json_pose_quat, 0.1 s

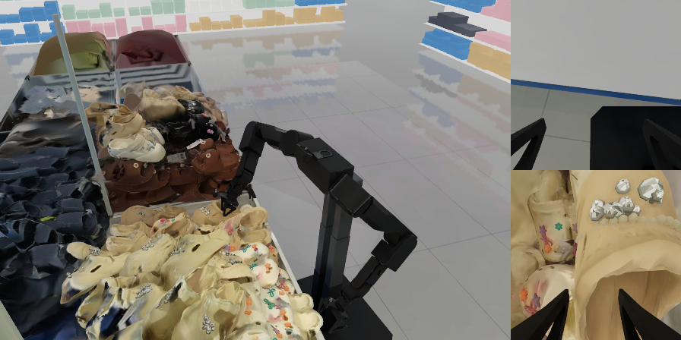R 420 -385 896, 45 -2 -89, -16 -99 -5, 50. L 206 280 713, 71 -1 -70, -1 -100 0, 99. Base. Camera 906 1132 2191, -33 -77 -55, -92 40 0
{"right": {"position": [0.420, -0.385, 0.896], "rotation": [0.007, -0.969, 0.082, -0.234], "gripper": 0.050}, "left": {"position": [0.206, 0.280, 0.713], "rotation": [0.003, 0.923, -0.003, 0.386], "gripper": 0.099}, "base": [0.000, 0.000, 0.000]}

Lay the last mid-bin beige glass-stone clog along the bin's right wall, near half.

{"right": {"position": [0.418, -0.387, 0.896], "rotation": [0.004, -0.969, 0.084, -0.230], "gripper": 0.052}, "left": {"rotation": [0.003, 0.922, -0.004, 0.387]}}
